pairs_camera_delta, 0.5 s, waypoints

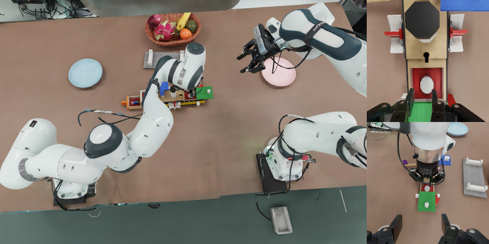R 253 -253 947, -62 31 72, -14 -95 29, 60. L 47 -160 1152, 0 35 94, -10 -93 35, 26. Camera 1121, -1 -34 -94

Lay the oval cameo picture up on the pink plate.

R: rotation rx=+0.1 ry=+0.0 rz=+0.1 grip=+1 | L: position x=-2 y=+3 z=+22 rotation rx=+0.3 ry=+0.1 rz=+0.2 grip=-1
